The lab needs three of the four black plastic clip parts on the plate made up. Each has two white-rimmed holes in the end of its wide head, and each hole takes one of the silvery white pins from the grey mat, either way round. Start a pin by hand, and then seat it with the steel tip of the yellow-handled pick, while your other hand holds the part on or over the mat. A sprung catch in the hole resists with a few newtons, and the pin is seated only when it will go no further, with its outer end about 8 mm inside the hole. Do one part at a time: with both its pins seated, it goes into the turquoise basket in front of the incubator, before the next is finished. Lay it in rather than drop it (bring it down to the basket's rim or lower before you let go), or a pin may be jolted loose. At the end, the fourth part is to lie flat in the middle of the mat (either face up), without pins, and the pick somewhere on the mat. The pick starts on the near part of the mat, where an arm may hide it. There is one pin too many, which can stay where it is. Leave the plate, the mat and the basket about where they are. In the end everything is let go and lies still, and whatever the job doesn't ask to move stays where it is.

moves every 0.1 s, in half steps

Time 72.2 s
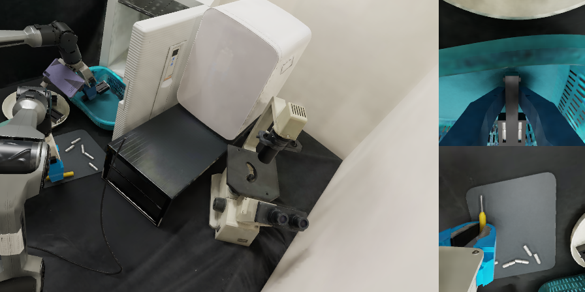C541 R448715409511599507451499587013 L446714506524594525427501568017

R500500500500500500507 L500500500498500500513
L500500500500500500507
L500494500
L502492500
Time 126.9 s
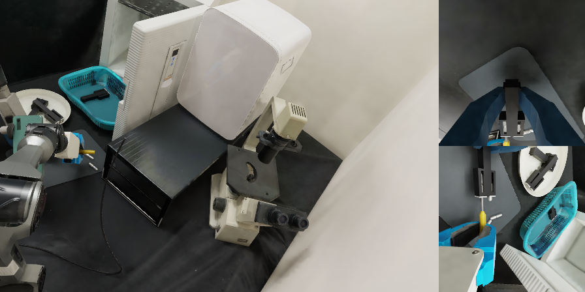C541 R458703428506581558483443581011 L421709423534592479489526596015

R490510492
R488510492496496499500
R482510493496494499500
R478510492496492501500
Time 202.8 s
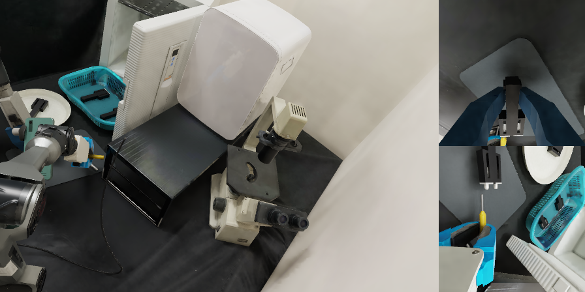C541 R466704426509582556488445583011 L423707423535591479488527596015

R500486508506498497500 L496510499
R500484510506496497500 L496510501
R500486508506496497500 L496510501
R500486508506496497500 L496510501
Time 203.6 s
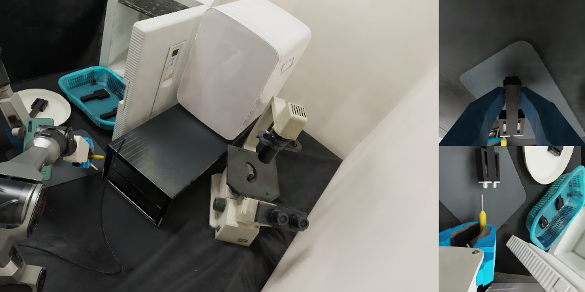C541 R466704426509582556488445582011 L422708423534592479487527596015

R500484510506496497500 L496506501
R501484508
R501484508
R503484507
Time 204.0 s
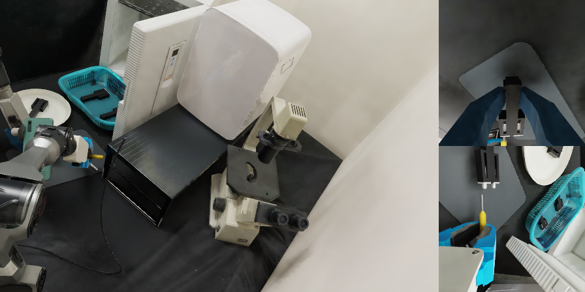C541 R466704426509582556488445582011 L422708423534592479487527595015

R496484509504498499500
R489484508
R489484508
R489484508504496499500
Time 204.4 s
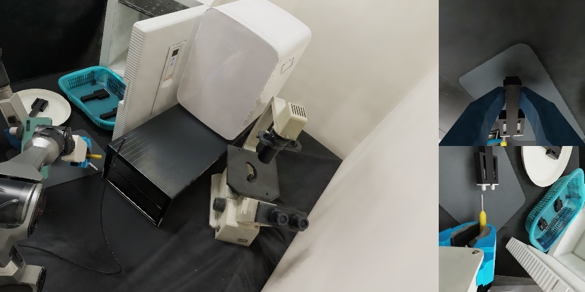C541 R464704426508582557488444582011 L422708423533592479487527595015

R496482509504496499500
R491484508504494497500
R489486508504494497500
R485486509504494497500
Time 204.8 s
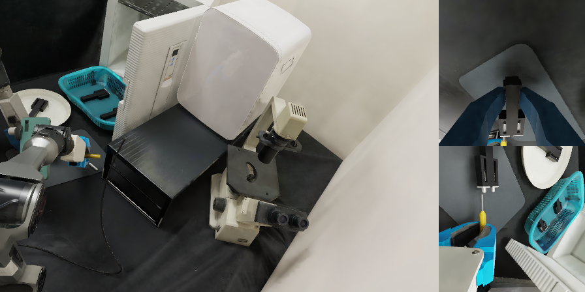C541 R463704426507582557487445582011 L422708423533592479487527595015

R483486507504494499500
R489486508504494497500
R495486507504496497500
R497486507
R497486507
R497486507
R498486509
R498486509
R500486508
R500486508
R500486508
R500486508
R500486508
R500486508
R513490506504500497500
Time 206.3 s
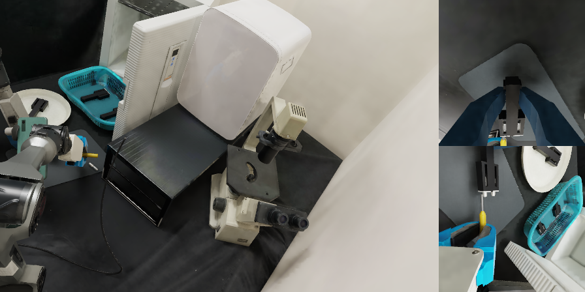C541 R462704426507582557486445582011 L422708423533592479487527596015

R525494505502504498500
R523494506
R520488506504504499500
R516484507
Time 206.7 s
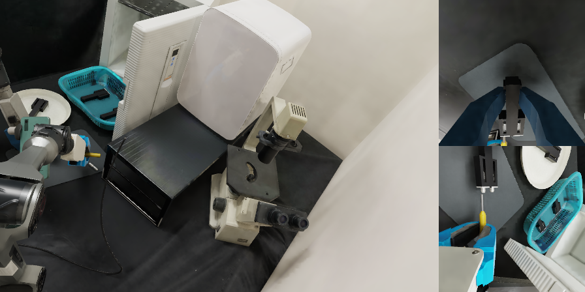C541 R463703427508582557487444582011 L422708423533592479487527596015

R505488507
R497490507502498500500
R494494503
R492498501
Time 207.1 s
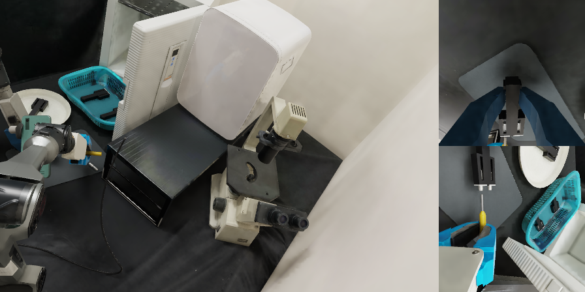C541 R464702428508581558486443581011 L422708423533592479487527596015

R488500500500498500500
R485500499500496500500
R485502499
R490502500
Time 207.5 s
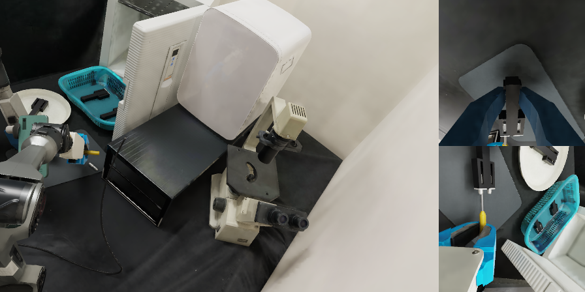C541 R462702428507581558485443581011 L422709423533592479487527595015

R492502500
R494502499
R494502499
R494502499
R494502499
R494502499
R494502499
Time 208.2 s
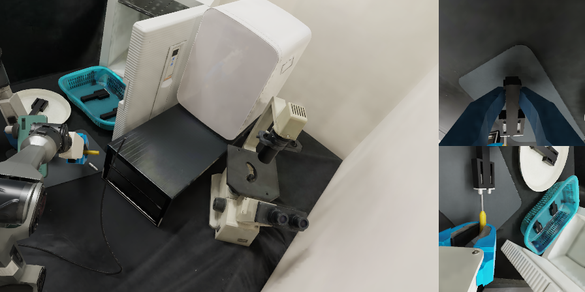C541 R462702428507581558485443581011 L422709423533592479487527595015

R496502499
hold
L504498501
L502498502
L502498502
L502498502
R510502498 L502498502
R522502496500504500500 L502498502
R522500496 L502498500
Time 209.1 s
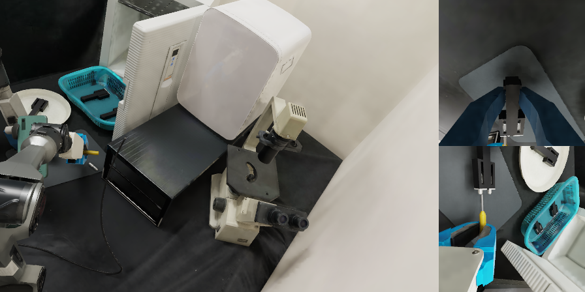C541 R462702427507581558484444581011 L421709423533592479487527595015

R522502496500506500500 L504498499
R524500497500506500500
R522500498500506500500
R518500499
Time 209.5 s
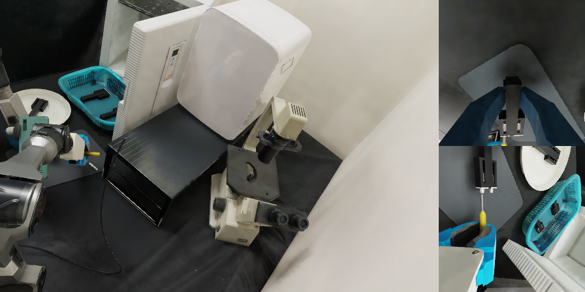C541 R463703427507582557485444581011 L422709423533592479487527596015

R518498499
R516500499
R516500499
R516498499
R516498499
R516498499
R516498499
R516500499
R506500499
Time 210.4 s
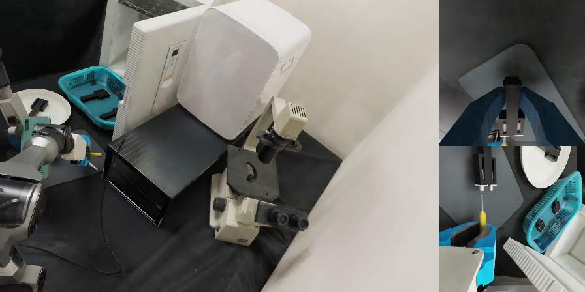C541 R464703427508582557486444582011 L422709423533592479487527596015

R494500499500498500500
R492500500
R490500500
R486502501500496500500
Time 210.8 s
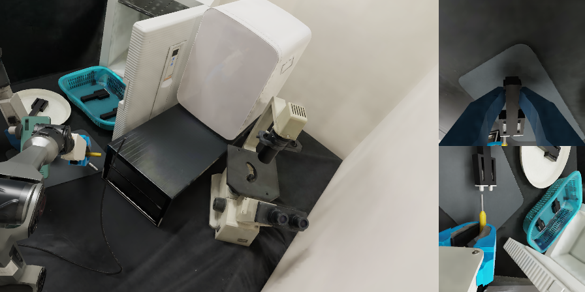C541 R463703427508582557486444582011 L422709423533592479487527596015

R484502499500494500500
R484502499500494500500
R485502499
R490502500
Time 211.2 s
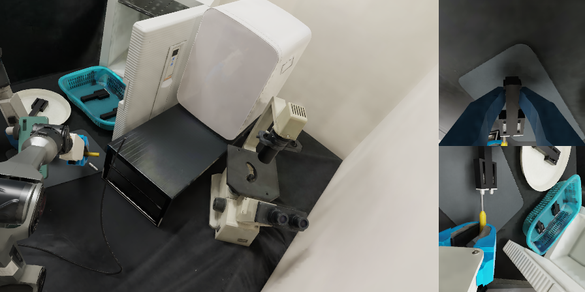C541 R462703427507582557485444582011 L422709423533592479487527596015

R492502501
R492500501
R492500500
R492500500
R492500500
R492500501
R492500500
R492500500
R492502500
R492500500
R492500500
R488502500
R484504501498496500500
R482504499
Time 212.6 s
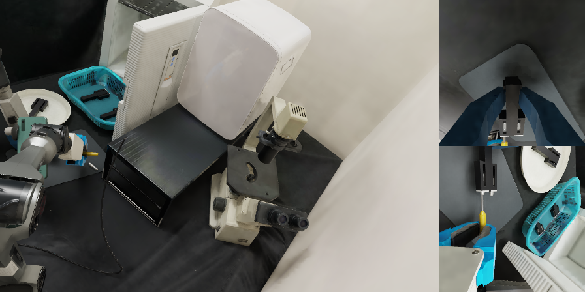C541 R461703427506582557484444581011 L422709423533592479487527595015

R482504499498496500500
R484504499498496500500
R485506499
R482506499498494498500
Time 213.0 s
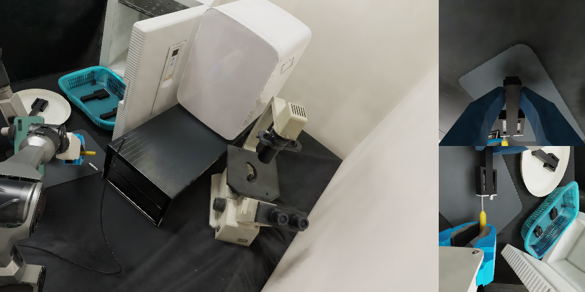C541 R459703427505582558482444581011 L422709423533592479487527595015

R478506500498494500500
R476506501498494500500
R476506501498494500500
R478506500498494500500
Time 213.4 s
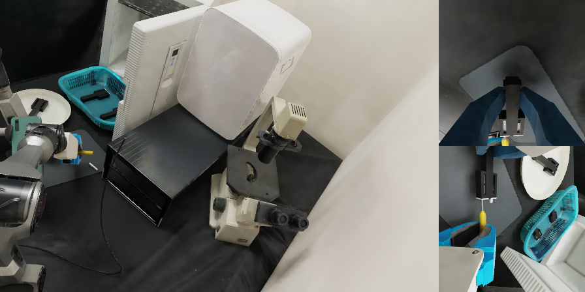C541 R457703427504582557481444581011 L421709423532592478487527595015

R480506500
R482504501 L505498503
R482504501 L505498503
R500502500500500500500 L505498503
R518500499500504500500 L505498503
R535498500500510500500 L505498503
R547494501502514500500
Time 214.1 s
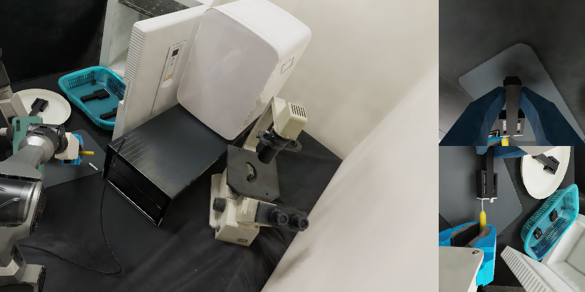C541 R459703427505582557483444581011 L422708423534592479487527596015

R551494502502514500500
R552496504500514500500 L493500497
R538498515500508498500 L493502495
R523498526 L493502495
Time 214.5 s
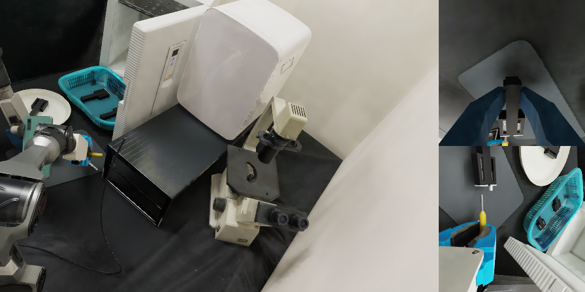C541 R465703428509582557488444582011 L423708423534592479487526596015

R508504533 L493502495
R502506532 L493502495
R501506524 L493502497
R495502515500498500500 L493502497
